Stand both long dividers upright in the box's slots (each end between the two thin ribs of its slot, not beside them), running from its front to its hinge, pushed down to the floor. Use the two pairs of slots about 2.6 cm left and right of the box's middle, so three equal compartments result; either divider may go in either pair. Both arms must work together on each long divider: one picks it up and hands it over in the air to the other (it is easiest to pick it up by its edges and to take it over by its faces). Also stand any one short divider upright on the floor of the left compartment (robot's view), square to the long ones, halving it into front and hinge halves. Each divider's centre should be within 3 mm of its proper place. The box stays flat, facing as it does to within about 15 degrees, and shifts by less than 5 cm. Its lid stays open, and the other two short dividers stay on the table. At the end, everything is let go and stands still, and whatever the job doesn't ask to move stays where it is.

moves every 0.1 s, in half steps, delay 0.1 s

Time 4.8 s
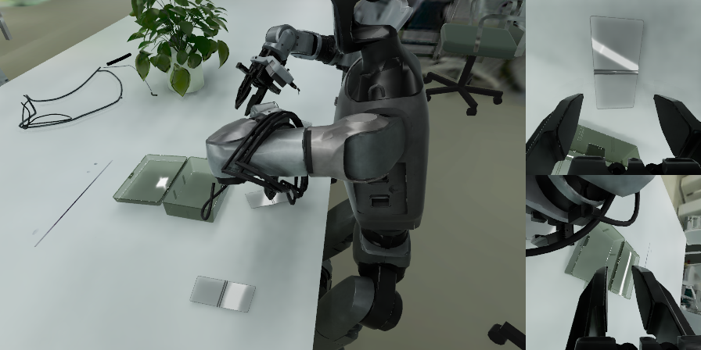C541 R489597407454560435428432488021e552579454 L498631395503600500529500404068e488575352

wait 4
L500504500
L498510500
L498514498
L499518496498498500500
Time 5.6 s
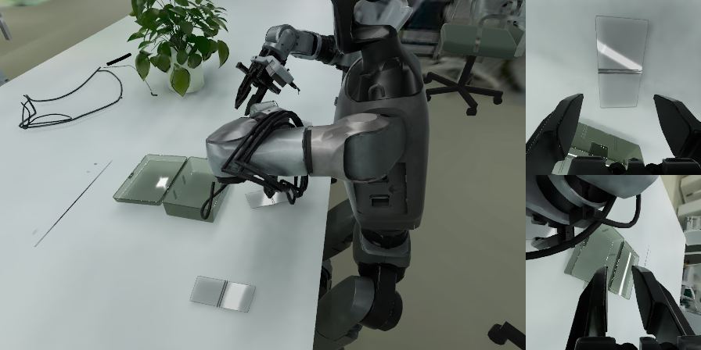C541 R489597407454560435428431488021e552579454 L497631395503600502530501404068e488575352

L499518494
L497516497
L497516497
L499516496
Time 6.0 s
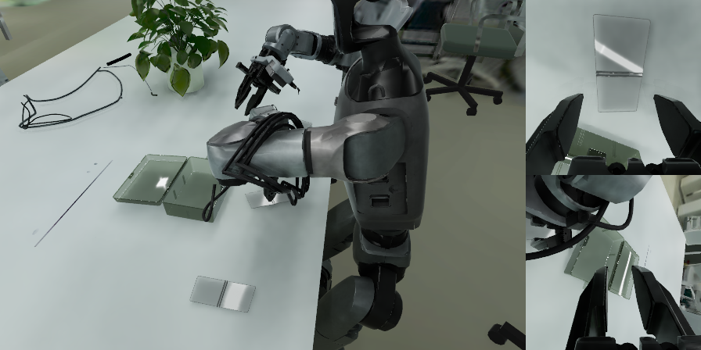C541 R489597407454560435428431488021e552579454 L497633395503600501531500405068e488576352

L501518496
L500518498
L500514498
L500514498
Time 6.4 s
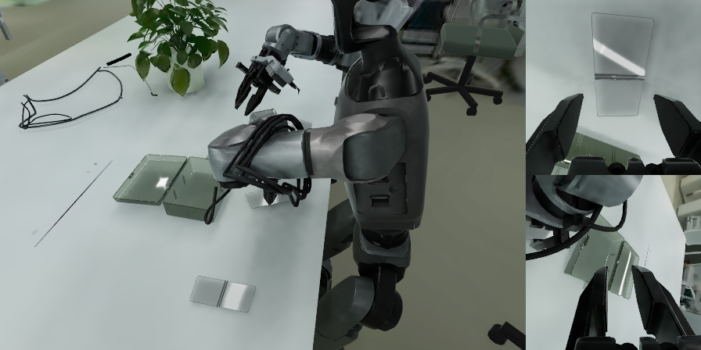C541 R489597407454560435428431488021e552579454 L497635395503600501531500405068e488577352

L501516496
L501516496
L499516496
L500514498
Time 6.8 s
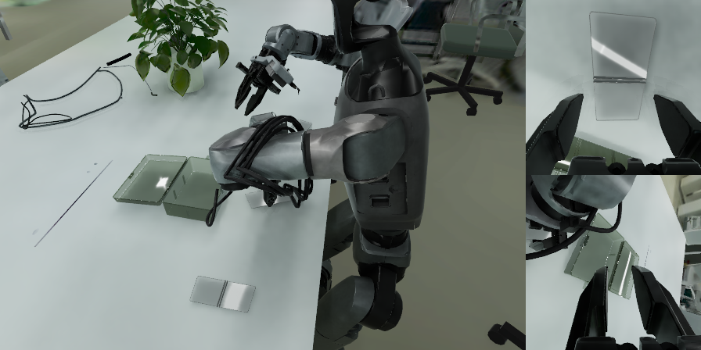C541 R489597407454560435428431488021e552579454 L497637395503600501531500405068e489578352

L502514498
L502514498
L501514496
L499514496
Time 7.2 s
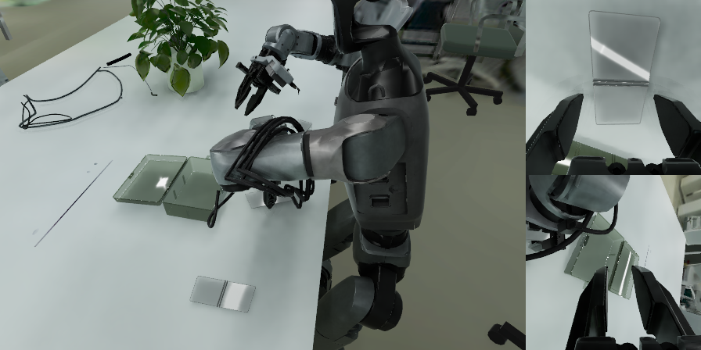C541 R489597407454560435428431488021e552579454 L497638395503600501531500405068e489579352

L502514498
L502514498
L502514498
L503516493
